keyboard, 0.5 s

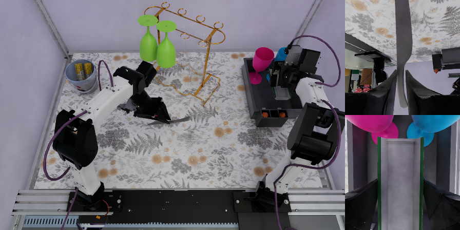R 438 807 637, 0 66 75, 100 0 0, 64. L -32 790 437, 40 91 -12, 34 -3 94, 13. Camera 945, -1 86 50, 100 1 0

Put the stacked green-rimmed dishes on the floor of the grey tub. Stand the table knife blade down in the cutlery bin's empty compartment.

R> x14 L> f1 x13
